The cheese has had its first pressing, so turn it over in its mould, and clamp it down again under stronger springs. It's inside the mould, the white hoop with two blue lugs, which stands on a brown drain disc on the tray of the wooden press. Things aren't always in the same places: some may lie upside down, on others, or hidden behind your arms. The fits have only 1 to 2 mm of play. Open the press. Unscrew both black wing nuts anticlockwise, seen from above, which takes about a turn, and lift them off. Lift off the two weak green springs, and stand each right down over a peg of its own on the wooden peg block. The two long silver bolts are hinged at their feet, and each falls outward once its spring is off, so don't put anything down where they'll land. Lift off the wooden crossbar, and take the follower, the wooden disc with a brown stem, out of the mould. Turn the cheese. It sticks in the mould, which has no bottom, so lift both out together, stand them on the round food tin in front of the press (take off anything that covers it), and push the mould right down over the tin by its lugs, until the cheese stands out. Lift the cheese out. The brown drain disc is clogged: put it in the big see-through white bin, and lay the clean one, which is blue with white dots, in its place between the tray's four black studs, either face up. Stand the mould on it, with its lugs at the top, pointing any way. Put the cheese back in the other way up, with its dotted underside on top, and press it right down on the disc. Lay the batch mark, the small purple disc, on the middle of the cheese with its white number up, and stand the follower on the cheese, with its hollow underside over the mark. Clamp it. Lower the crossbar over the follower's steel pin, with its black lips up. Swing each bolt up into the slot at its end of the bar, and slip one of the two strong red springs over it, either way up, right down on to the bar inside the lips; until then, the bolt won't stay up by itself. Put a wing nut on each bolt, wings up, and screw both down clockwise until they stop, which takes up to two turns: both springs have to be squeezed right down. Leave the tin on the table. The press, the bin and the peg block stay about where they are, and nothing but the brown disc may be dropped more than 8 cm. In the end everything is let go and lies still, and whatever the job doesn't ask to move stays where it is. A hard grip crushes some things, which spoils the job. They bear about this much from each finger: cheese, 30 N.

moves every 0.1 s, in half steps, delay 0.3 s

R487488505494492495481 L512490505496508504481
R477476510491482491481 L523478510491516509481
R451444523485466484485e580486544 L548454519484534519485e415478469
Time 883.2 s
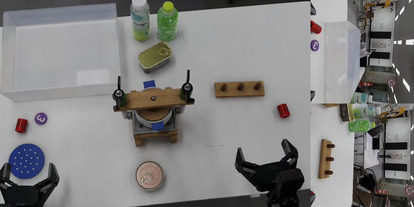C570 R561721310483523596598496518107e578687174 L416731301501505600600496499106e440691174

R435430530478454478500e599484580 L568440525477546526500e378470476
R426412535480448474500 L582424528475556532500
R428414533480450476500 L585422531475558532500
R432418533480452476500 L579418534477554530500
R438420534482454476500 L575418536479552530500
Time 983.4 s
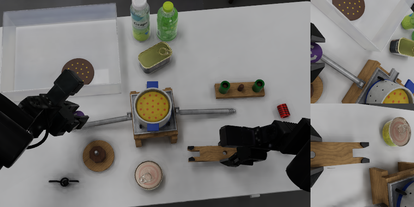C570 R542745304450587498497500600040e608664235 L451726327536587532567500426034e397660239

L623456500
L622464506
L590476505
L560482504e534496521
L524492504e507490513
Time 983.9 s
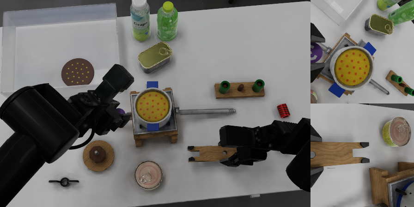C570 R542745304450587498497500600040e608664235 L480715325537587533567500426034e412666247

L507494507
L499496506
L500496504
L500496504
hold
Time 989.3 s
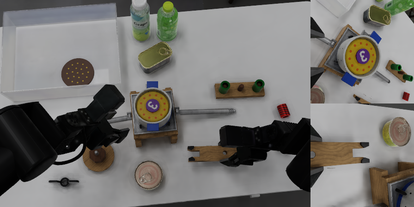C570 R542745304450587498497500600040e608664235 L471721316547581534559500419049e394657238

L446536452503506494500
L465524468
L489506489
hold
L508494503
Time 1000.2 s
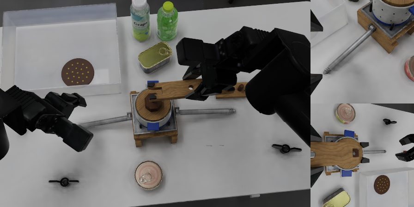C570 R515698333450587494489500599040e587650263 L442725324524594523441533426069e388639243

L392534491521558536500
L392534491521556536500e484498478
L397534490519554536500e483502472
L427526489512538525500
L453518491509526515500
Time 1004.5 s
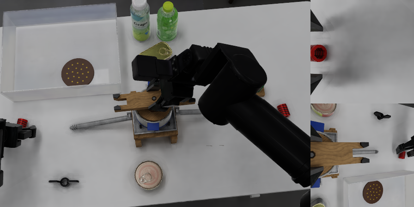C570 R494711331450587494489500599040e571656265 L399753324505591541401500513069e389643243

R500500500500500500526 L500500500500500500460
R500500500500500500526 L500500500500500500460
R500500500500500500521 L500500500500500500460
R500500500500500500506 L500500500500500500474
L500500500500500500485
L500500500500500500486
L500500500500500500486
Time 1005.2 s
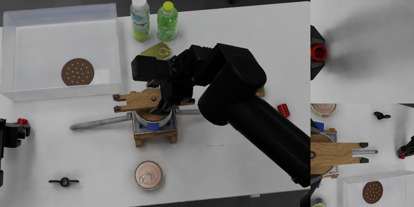C570 R494711331450587494489500599065e571656265 L399753324505591541401500513027e389643243

L500500500500500500486
R502486500 L500484500
R506472501 L500468500
R510462503 L499456506
R512458503 L501454508
R510458497498506504500 L501472506
R509458491493512507500 L501488506
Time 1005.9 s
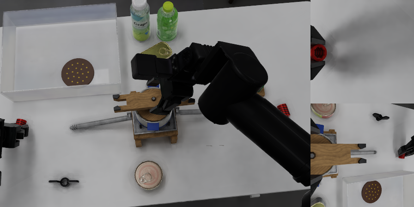C570 R494708331450587494489500599065e572655265 L399750324505591541401499513027e388641242

R513458467482534516500 L502496502
R513458447471552525500 L502498502
R518466443467556529500 L502498502
R519472448469554529500 L502498502
R526490458469554529500
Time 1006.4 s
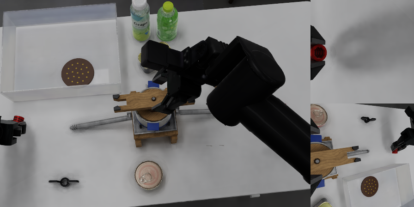C570 R496697327443582496506509599065e577656263 L399746324505591541401499513027e386639241

R525504466469554529500
R534528477469554529500
R538538484469554529500
R559552494465562529500e520550418
R569562495461568530500e492564401
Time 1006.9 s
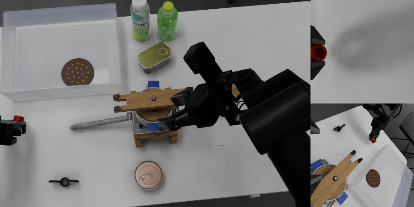C570 R501694316426566508545541580065e577674248 L399746324505591541401499513027e386638241

R571570495458570534500e463570392
R563572492461564532500
R553564491465558529500
R549558491467556529500
R547560497469554527500e463522424
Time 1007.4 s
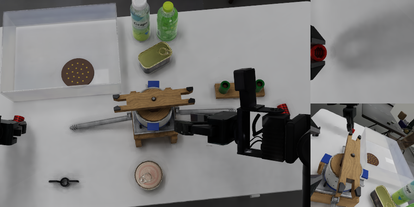C570 R513706315421553531561570537065e574686229 L399746324505591541401499513027e386638241

R540558502469552527500e498516421
R534564501470548523500
R522562502470544521500
R513554509472542521500
R509554513474538520500e506502462
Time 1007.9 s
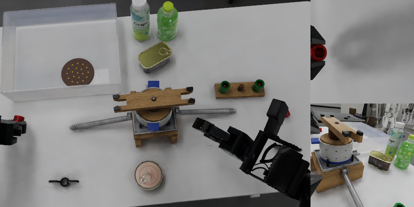C570 R525720316431545557545588485065e562694210 L399745324505591541401499513027e386638241

R504552519476538520500e505500472
R504554520476538520500
R500554522474538520500
R499552526474540522500e496500500
R498544522478534518500e501500506
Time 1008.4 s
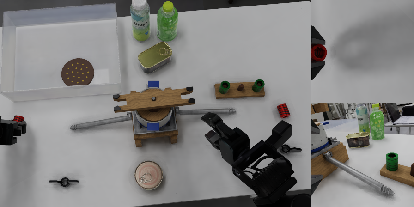C570 R529730321445547569519588456065e561694201 L399745324505591541401499513027e386638241

R496538518483526512500
R495520510491514507500
R494508503496504504500
R498504500
hold
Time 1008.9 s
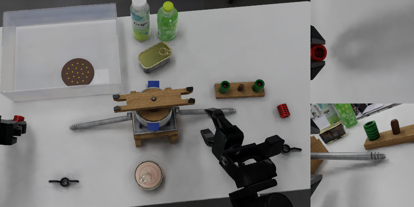C570 R530740327460553575489578439065e559695201 L399745324505591541401499513027e386638241

Re510500499
Re510500499
hold
hold
hold
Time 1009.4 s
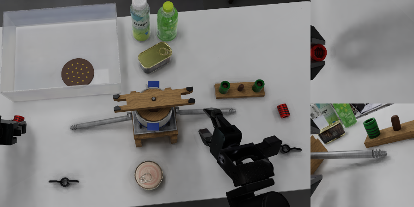C570 R530741328460553574488578438065e559695202 L399745324505591541401499513027e386638241

R500500500500500500460
R500500500500500500460
R502500500500500500469
R502500500500500500488
hold
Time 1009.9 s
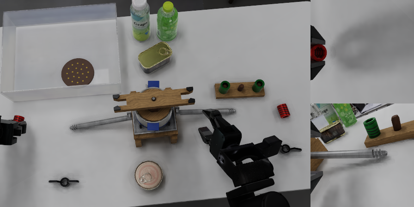C570 R530741327460553574489578438035e559695202 L399745324505591541401499513027e386638241

hold
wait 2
R493508507
R484514517
R480518524
R477516528e524496537
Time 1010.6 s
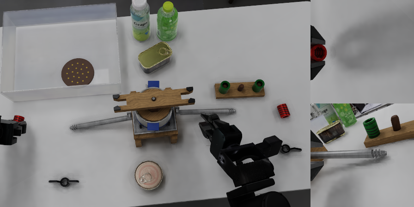C570 R530742328460553575488578438024e560694203 L399745324505591541401499513027e386638241

R483516524e535496536
R486516521
R484514519
R488510519
R491504511e518496518
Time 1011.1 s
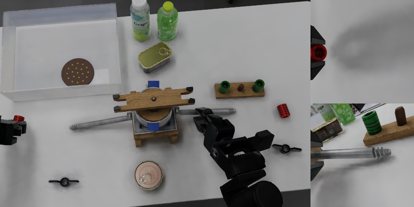C570 R526746334460553575488578438024e563694210 L399745324505591541401499513027e386638241

R494500503e521496510
hold
R496496502
R500496504
R500496502
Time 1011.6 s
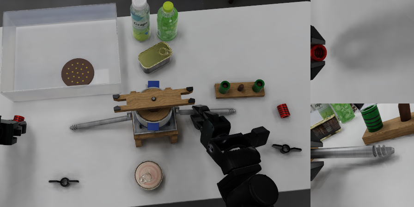C570 R524748336460554574489578438024e565693214 L399745324505591541401499513027e386638241

hold
hold
hold
hold
R502482502516486485500 L512490501498494496490
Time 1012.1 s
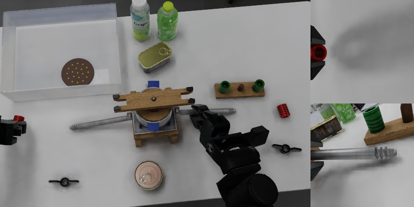C570 R524747336460553575489578438024e567693214 L399745324505591541401499513027e386638241

R503464506531472469500 L524478502495488489490
R504460504538466460500 L554454505486478479490
R496456502543464456500e569482513 L576434508479468470490
R488458501545464452500e565480515 L595416517477462466490
R484462498547464448500 L597412518476458463490
R478466498547464448500 L599412516476458461490
R478468496548466446500 L597416512476460461490
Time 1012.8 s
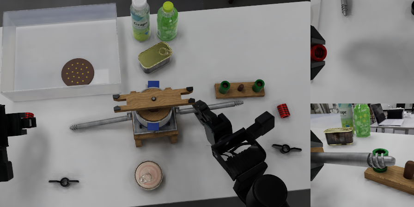C570 R525739336456543579534589470024e578690215 L414734324515594530403520486027e387636243

R474470495550468447500 L599418512476458463490
R470472495550470447500 L601418510476458463490e499514494
R472478495545474452500 L604424504476460461490e499518492
R472482495540478458500 L604428504474458459490
R478490496531484467500 L608440503474460461490
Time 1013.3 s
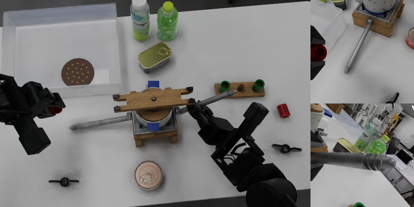C570 R522732336451532581572567517024e587686218 L437713327536591520425541448027e389635246

R480494496527488475500 L614446505474460463490
R482496496524488476500 L622458502474460461490
R480496498524490476500 L628462505476460461490
R480496498524490476500 L630474503474460461490e536544518
R482498498524492478500 L636478504474462461490e548554521
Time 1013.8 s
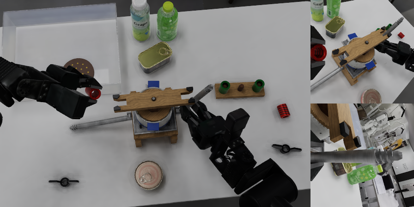C570 R516728335447522582584528547024e588685221 L467695330561577519474543413027e391639246

R488498499513494487500e488504501 L639484502474460459490
R494500499 L638486504474460461490
L628486503474462463490
L622484502476464463490
L590490501482476474490
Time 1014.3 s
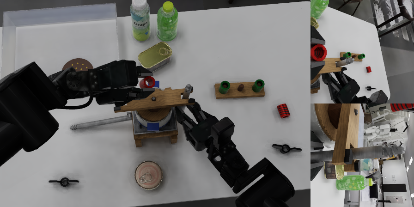C570 R513727334444518581583507555024e587685223 L496689333574560530518525405027e400648251

L560496498488486483490
L526500503495492491490e524526496
L510502499e513516495
hold
hold
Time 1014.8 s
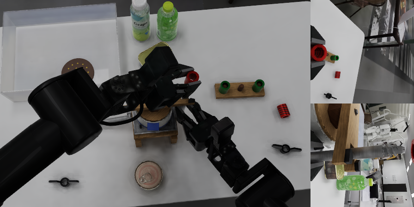C570 R513727334444518581583508555024e586685222 L518686335578548539543503410027e413658254

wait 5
L496504498
L490508495498500498490
L488514497
L490518499
L496518500
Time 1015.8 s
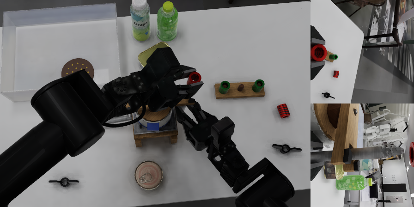C570 R513727335444517581583508555024e586685222 L518687334579547539543502410027e414660253

L496518500
L496512502
L494508503
L496506500
L498508496
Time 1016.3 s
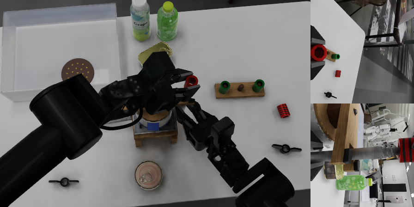C570 R513727335444517581583508555024e586685222 L517690334579547539544501410027e414661252

L502508496
L504508498
L502508502
L500510504
L496508504
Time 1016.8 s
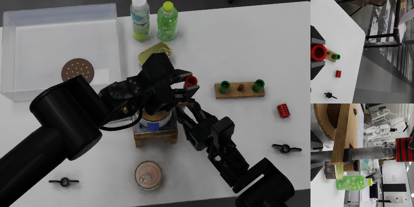C570 R513727335444517581583508555024e586685222 L517690334579547539544501410027e413662251

L494504499
L494504497
L497506494
L502506496
L506506499
